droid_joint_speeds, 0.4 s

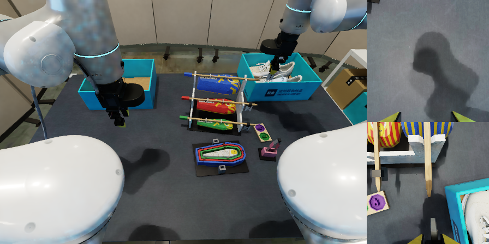R joints -119 75 -11 87 -63 17 16, 806 -403 255, 1 -1 -100, 99 -16 1, 17. L joints 114 103 -6 136 68 7 -33, 514 236 273, 0 0 -100, -100 1 0, 48. Camera 141 35 736, 61 -2 -79, -3 -100 0

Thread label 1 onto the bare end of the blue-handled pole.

[0.13, -0.12, -0.05, 0.02, -0.14, 0.07, 0.14, 1.00, 0.00, 0.00, 0.00, 0.00, 0.00, 0.00, 0.00, 0.44]
